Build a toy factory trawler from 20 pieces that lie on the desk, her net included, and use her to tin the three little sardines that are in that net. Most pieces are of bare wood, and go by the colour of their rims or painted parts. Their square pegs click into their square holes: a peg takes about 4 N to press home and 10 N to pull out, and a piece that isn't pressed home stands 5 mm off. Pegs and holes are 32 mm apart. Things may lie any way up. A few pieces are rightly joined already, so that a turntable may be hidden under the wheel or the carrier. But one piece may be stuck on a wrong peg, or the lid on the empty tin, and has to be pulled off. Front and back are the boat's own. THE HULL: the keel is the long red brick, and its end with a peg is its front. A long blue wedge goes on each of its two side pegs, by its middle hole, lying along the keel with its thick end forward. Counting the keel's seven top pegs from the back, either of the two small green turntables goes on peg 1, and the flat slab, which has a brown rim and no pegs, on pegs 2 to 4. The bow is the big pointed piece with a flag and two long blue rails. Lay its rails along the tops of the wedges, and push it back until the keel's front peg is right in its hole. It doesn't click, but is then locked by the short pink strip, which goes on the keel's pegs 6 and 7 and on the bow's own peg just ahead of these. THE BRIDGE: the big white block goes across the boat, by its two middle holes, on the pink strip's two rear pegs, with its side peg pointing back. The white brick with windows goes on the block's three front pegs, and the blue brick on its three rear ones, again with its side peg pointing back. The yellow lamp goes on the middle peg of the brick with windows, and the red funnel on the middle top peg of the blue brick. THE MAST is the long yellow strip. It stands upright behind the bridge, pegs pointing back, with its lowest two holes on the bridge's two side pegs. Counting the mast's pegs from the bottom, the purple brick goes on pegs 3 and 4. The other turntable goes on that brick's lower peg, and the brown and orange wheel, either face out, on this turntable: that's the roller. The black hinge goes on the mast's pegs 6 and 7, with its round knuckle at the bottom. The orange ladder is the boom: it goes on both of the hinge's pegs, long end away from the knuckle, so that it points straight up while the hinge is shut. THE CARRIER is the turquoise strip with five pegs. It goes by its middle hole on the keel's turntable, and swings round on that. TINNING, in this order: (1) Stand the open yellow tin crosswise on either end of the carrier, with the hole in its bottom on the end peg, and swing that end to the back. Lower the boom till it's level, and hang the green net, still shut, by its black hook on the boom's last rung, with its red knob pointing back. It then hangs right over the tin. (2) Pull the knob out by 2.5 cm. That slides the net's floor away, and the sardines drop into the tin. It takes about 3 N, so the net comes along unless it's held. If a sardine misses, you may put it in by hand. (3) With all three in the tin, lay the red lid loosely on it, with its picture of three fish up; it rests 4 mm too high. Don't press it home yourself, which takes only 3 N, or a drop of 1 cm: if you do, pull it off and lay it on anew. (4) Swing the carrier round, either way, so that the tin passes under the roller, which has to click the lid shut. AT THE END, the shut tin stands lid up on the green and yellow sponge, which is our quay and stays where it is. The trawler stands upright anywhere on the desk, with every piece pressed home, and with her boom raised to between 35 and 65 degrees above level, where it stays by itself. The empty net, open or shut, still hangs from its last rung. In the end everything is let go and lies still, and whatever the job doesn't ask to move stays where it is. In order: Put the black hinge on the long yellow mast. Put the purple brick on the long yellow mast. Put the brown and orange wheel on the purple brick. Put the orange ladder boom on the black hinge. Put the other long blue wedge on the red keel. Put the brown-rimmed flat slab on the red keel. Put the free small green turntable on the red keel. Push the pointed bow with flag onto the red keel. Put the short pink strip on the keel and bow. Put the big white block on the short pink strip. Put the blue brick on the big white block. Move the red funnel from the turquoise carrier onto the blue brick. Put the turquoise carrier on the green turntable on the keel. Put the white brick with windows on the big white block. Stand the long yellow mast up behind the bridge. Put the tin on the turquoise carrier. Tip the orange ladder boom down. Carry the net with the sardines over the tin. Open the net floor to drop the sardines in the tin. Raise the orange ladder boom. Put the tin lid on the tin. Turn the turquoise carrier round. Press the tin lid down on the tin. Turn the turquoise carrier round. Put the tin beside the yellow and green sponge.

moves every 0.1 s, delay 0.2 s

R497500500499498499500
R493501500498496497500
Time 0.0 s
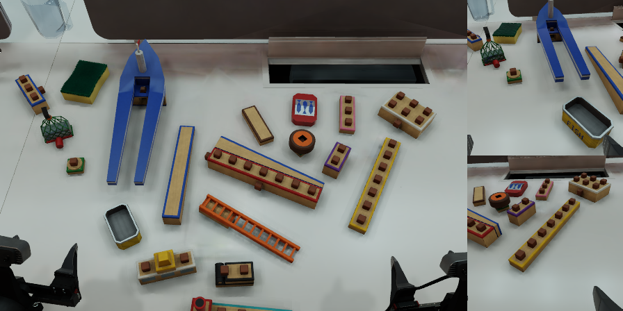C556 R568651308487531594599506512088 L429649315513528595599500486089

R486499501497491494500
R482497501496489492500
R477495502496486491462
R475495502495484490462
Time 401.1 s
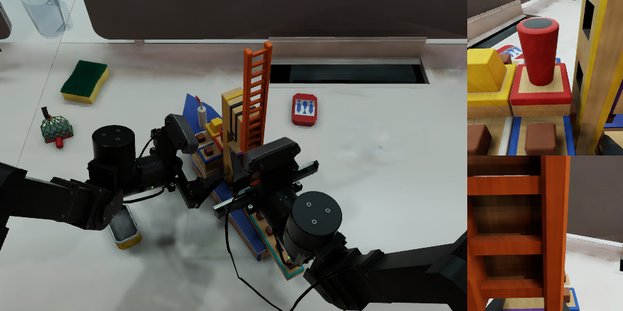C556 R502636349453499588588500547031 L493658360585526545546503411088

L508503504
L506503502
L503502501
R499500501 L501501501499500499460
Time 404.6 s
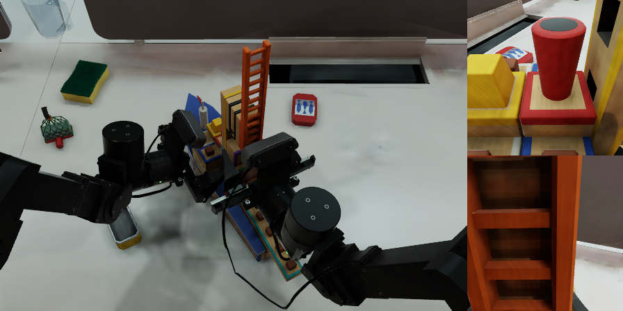C556 R500634350451496587587501549050 L495659363585526545546503411088

R503508501497502498500
R503507501498502499500
R504508501497502498500
R504507501498502498500
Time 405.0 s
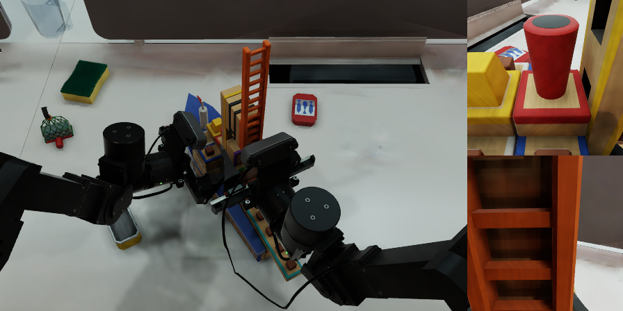C556 R500634350451496587587501549050 L495659362585526545546503411088

R504508501497502498500
R504507501497502499500
R503508500497502498500
R503508500498502498500
R504508501498502498500
R504507501498502499500
R504507501498502498500
R504508501497502498500
R504508501497502498500
R504509501497502498500
R504508501497502498500
R504508501498502498500
R504508501498502498500
R504507501498502498500
R504508501497502498500
R504508501497502498500
R504508501497502498500
R504508501498502498500
R504508501498502498500
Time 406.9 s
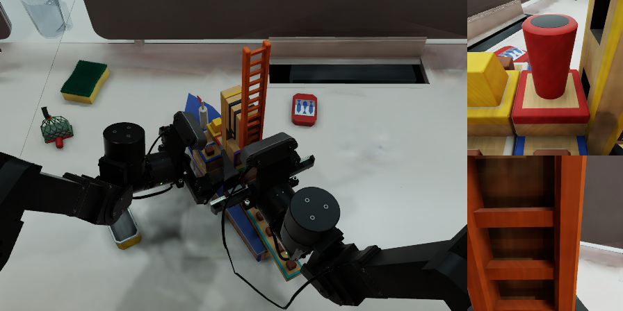C556 R500634350451496587587501549050 L495659362585526545546503411088

R504506501498502499500
R504506501498502499500
R505503494499501500500 L494498497
R506500487500500500500 L488497494
R514498478 L478492489
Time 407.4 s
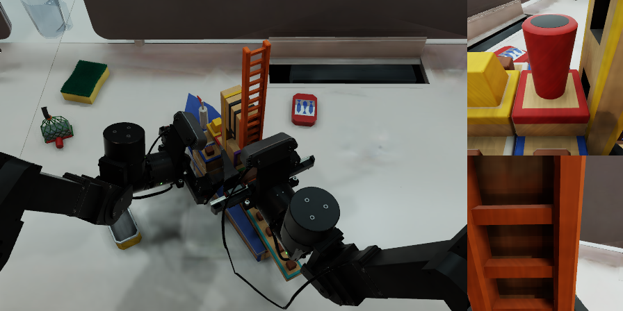C556 R500635349451497587587500549050 L495660361585526545546502411088

R521500472499501499500 L471488484
R518502479 L479490487
R523503486495501497500 L485494489497497501500
R532505488492501495500 L486497488494493502500
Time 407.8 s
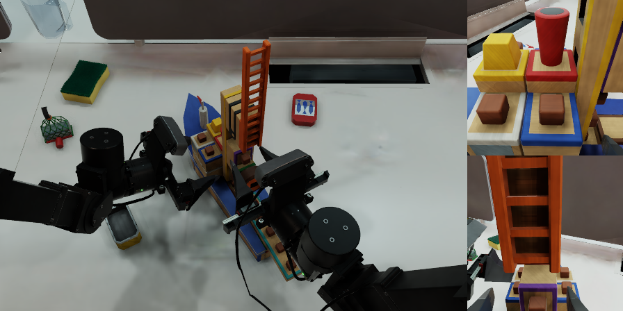C556 R505633340450496587587501550050 L485657358585526547548502412088

R538507487490501494500 L483497488492490502500
R538512488488501493500 L484498490491489502476
R538513490487500492500 L485499491490489503476
R539513491486499492500 L486499492490489503486
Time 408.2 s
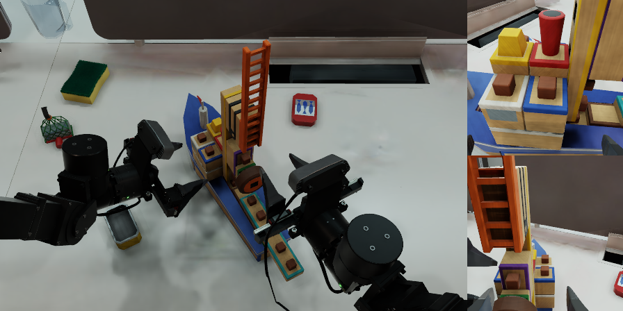C556 R518631336451505587587500549050 L480655353579532553556497417078

R524514494490499494500 L492501494493493502500
R523515494489499493500 L493502494493492502500
R531513494488500492500 L491502492491491502500
R539509494487500492500 L489499492491489502500
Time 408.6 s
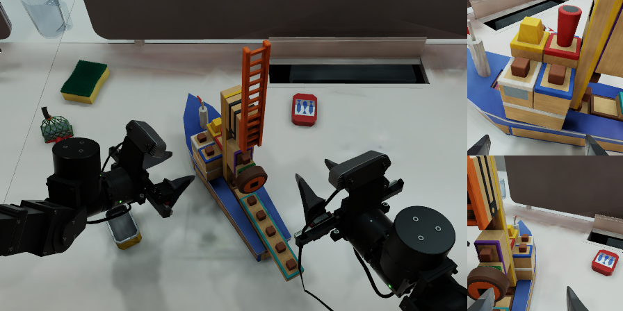C556 R528631333451516586587501550050 L477654351572538558564493424065

R524511495490499494500 L492501495493493501500
R523512495490499494500 L493503494493493502500
R530509496489499493500 L492502493492491502500
R539506496488500492500 L491500492491489502500
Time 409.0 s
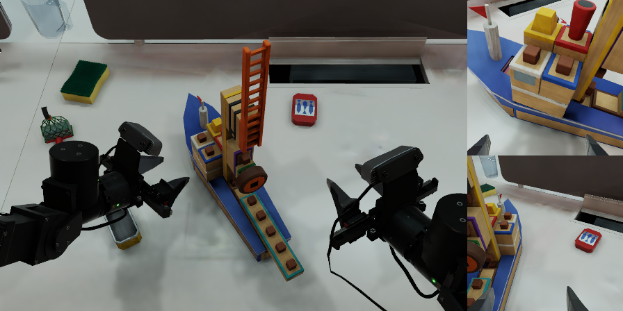C556 R540633332452530583586500550050 L474654349565545562573488433065

R523509495490499495500 L493502494493492502500
R522510494489499495500 L493503494492492502500
R530507495488499494500 L492502493491491502500
R539506495487499492500 L491500492491489502500
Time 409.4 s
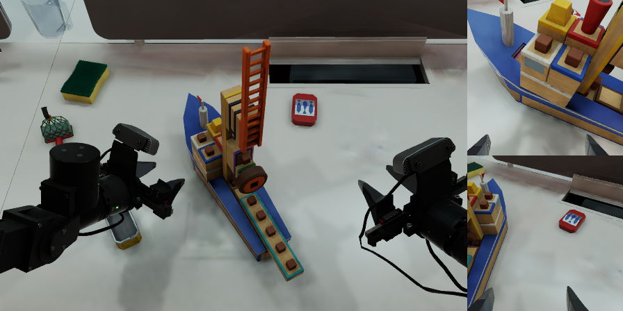C556 R551632332455540580587499549050 L471653347557551564579485441065

R523510494490498495500 L493500495494493502500
R522510493489498496500 L492500495493491502500
R529507494488498495500 L491500493491488502500
R528506494489498495500 L492499494491489502500
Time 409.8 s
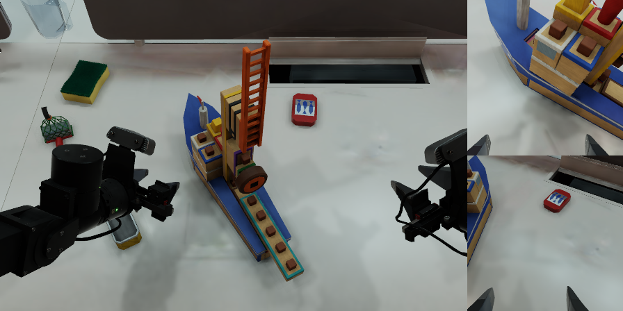C556 R563632331458551575587498550050 L469653344549558565586482451065

R520508492490497496500 L490500492490488502500
R517507492490498497500 L489500490488485503500
R511506494493499498500 L488500489486483504500
R503506495496500500500 L486501489486482504500
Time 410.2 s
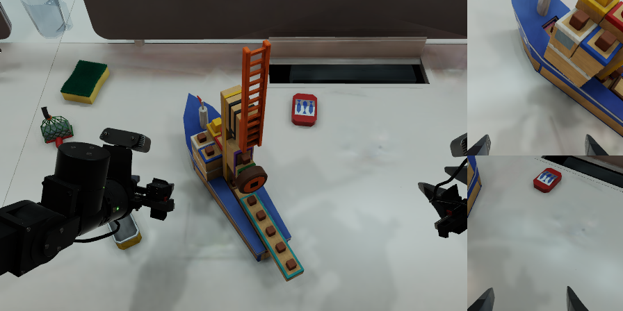C556 R573632331461561569586498551050 L466653342538566565592480466065

R499506496497500501500 L485503488486482504500
R499505496 L486503488486483504500
R499505496 L487503488485483504500
R499505496 L486505487485482504500
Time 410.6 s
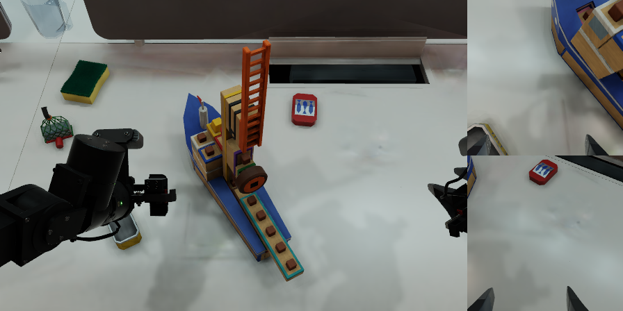C556 R575632330462563568586498551050 L462652338521578559598480492065

R499506496 L485506487485482505500
R499505496 L485506487485482505500
R499505497 L485506488486482505500
R499504497 L485507487486483505500
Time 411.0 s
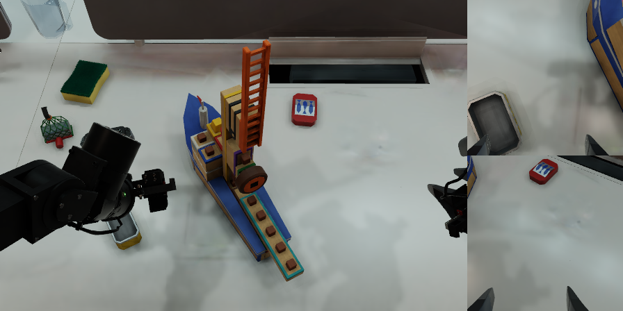C556 R575632330462563567586498551050 L458653335508587549598484513065

R499504497 L485509488486483505500
R499504497 L485510489486484505500
R499504497 L485511491488486505500
R499504497 L486510493491489504500
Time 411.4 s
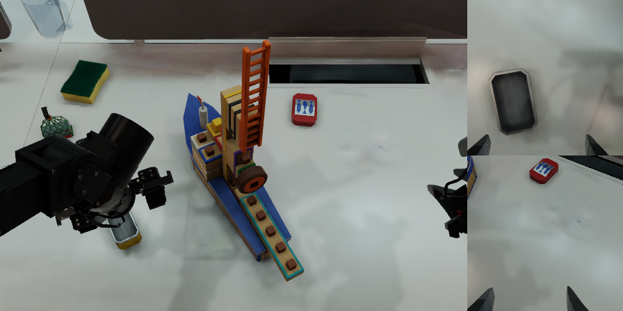C556 R575632330462563567586498551050 L454656332494594533593493537065

R499503498 L488509494493491504500
R500502499 L491508496496495503500
L494507498497497502500
L494508499
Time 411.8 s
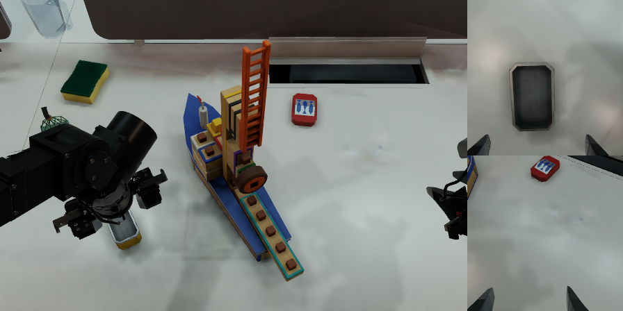C556 R575633329462564567586499551050 L452659330489596525589498546065

L495508500
L497505499499501502500
L499502498500502501500
L498501498
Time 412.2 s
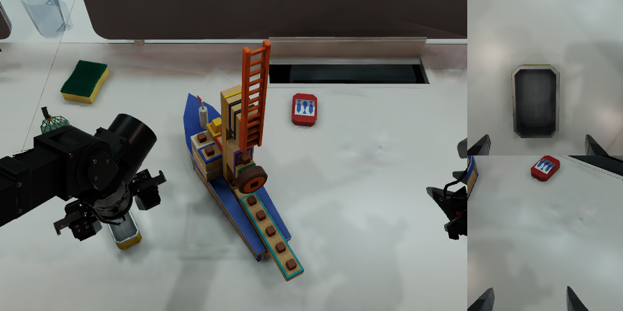C556 R575633329462564566586499551050 L451662331488596524588499548065

L498500498
L498499498
L497500497
L497500497
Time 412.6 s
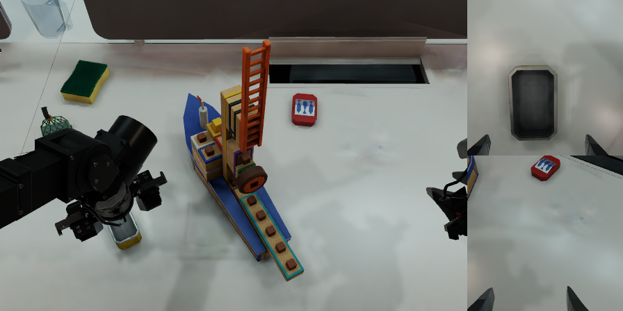C556 R575633329461564566586500551050 L451662331489596525588499547065

L497499497
L497499497
L497499497
L497500497
L497500497
L497500497
L497500497
L497500497
L497499498
L497499498
L497499498
L497500497
L497500498
L498499498
L498499498
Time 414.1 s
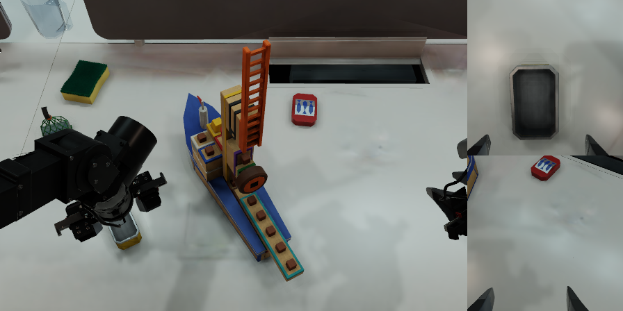C556 R575633329461564566586500551050 L451662331488596524588499547065

L498499499
L498500499
L498499499
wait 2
L498505501
L498510503
L497517505
L496520505500500502500
L497518505
L497515504
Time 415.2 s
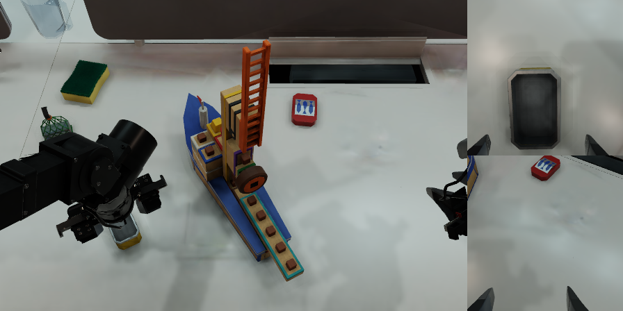C556 R575633329461564566586500551050 L450667332487596524588500547065

L497512504
L497510503
L497509503
L497508502
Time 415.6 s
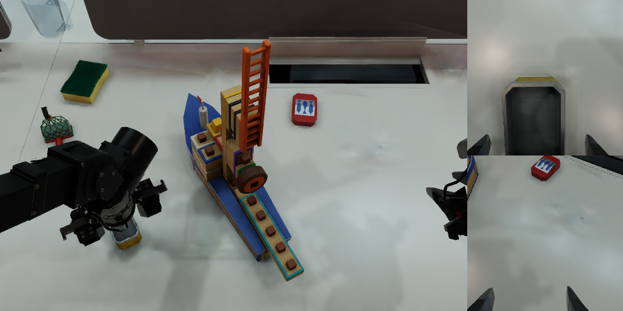C556 R575633329461564566586500551050 L449671333487596524588500547065

L498508501
L498508501
L499505501
L500502500
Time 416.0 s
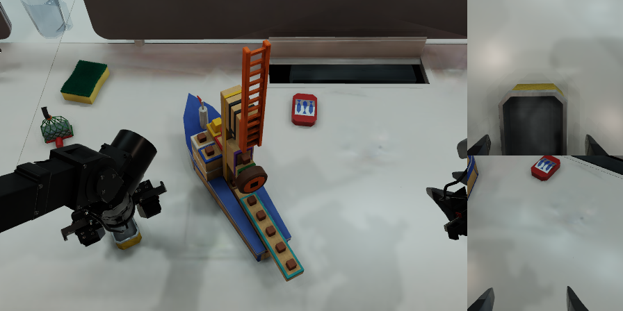C556 R575633329461564566586500551050 L449673333487596524588500547065

L500501499500500500460
L500501499500500500460
L500501499500500500460
L500501499500500500460
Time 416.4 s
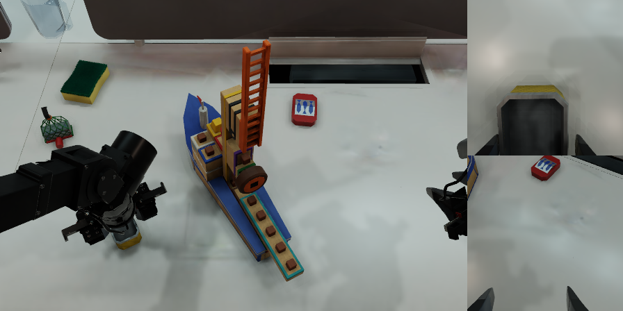C556 R575633329461564566586500551050 L449674334487596524588500547045

L500501500500500500460
L500501500499500501460
hold
hold
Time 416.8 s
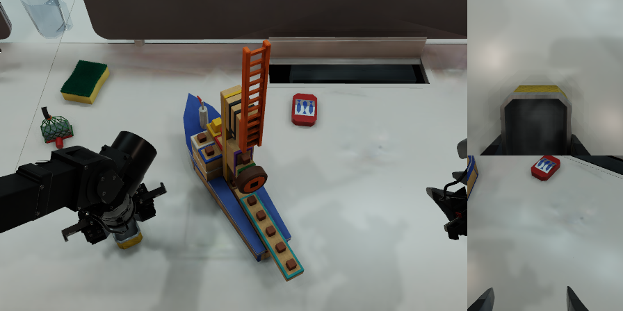C556 R575633329461564566586500551050 L449674334487596525588500547045

hold
hold
hold
hold
